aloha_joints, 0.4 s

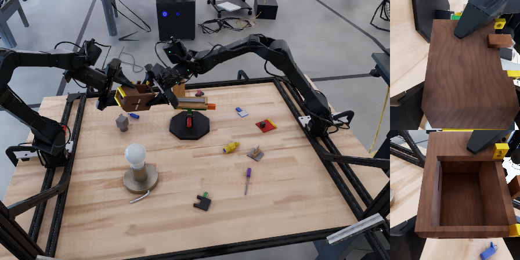R joints -20 134 104 1 -37 -30, 129 155 157, -31 87 -38, 89 40 21, 66. L joints 57 69 41 -34 63 -37, 113 205 183, -31 -86 -41, -2 -42 91, 72. Camera -659 95 726, 72 -11 -69, -15 -99 0
[1.001, 1.202, 0.714, -0.597, 1.106, -0.650, 0.90, -0.354, 2.335, 1.818, 0.014, -0.650, -0.530, 0.83]

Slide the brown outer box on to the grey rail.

[1.002, 1.202, 0.713, -0.599, 1.107, -0.648, 1.00, -0.353, 2.336, 1.817, 0.014, -0.648, -0.530, 0.31]
